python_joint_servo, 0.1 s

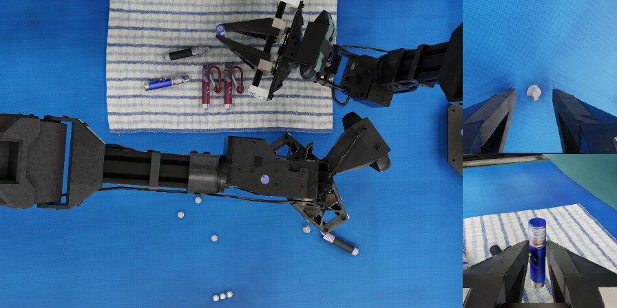R joints -19 32 46 1 -77 0, 159 -15 68, 34 94 -2, 94 -34 1, 12. L joints -5 55 -46 -5 72 -38, -75 -139 18, -9 -15 -98, -82 -55 16, 28. Camera -20 -14 860, 0 -1 -100, -2 -100 1
right.servo_j([-0.323, 0.560, 0.798, 0.015, -1.336, -0.002])
right.gripper.move(0.012)
left.servo_j([-0.096, 0.963, -0.811, -0.087, 1.257, -0.665])
left.gripper.move(0.028)

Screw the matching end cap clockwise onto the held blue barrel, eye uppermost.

right.gripper.move(0.000)
left.gripper.move(0.024)
